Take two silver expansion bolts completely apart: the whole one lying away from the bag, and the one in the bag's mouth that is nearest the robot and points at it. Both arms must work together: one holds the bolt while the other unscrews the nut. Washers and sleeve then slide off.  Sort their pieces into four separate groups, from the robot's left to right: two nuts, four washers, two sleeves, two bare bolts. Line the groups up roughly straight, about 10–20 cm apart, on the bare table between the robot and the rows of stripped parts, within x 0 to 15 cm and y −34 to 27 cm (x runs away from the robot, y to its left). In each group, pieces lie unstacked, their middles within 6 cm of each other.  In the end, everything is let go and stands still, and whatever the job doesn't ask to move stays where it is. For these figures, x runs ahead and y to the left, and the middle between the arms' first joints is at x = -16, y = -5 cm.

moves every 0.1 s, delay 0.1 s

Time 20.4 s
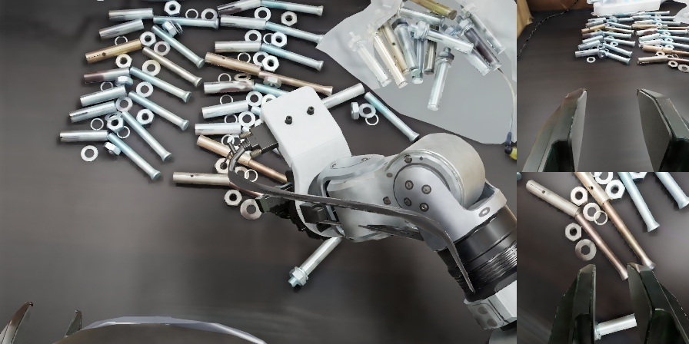C572 R507683306467591527587517547021e549635266 L460667278518529594598502481035e450634192

R503499506500479496500
R502499507500479496500
R502499508501479497500
R503498508501479497500
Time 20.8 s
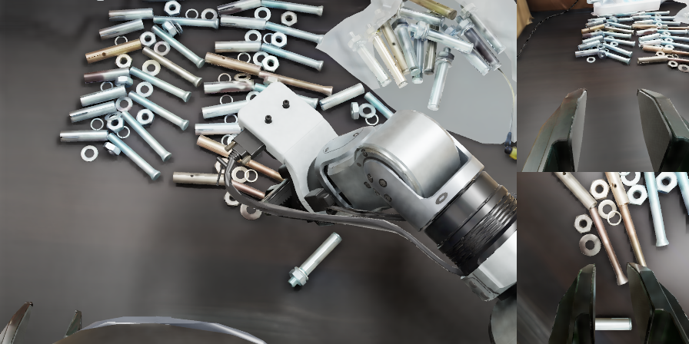C572 R506683307465592517570514570021e548628270 L460667278518529594598502481035e450634192

R503498508502479498500
R503497509502479498500
R502496510502479498500
R502495511503478497500
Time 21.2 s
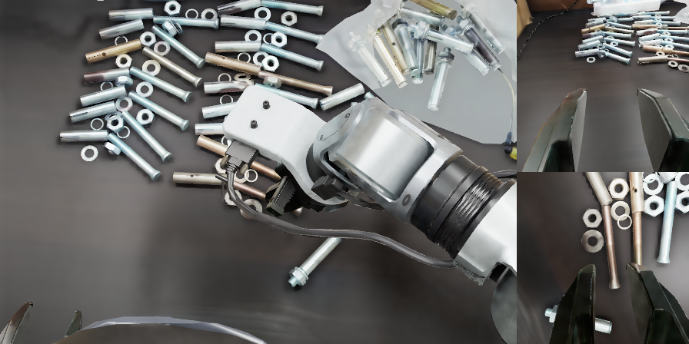C572 R506684308464593507548512587021e546623273 L460667278518529594598502481035e450634192

R500495510503478498500
R501495510503478498500
R500494511503478498500
R501493512503478498500
